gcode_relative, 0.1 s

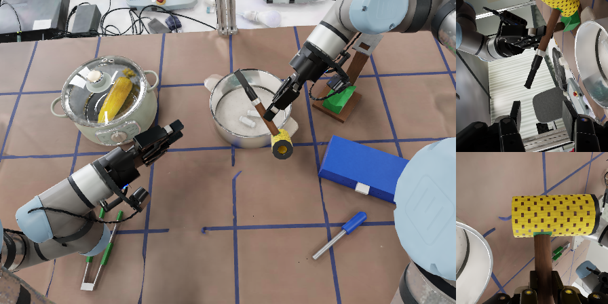R 540 -94 200, -51 61 -60, -71 9 70, 17. L 475 112 258, 63 -77 -10, 12 23 -97, 45. Camera 174 -15 800, 41 3 -91, -2 -100 -5

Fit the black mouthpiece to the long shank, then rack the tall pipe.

T1 G91 G1 X6.4 Y-26.2 Z-1.4 A-1.0 B-5.3 C-3.7 S0.4
T2 G91 G1 X0.2 Y-0.5 Z-0.1 A0.0 B0.0 C0.0 S44.4
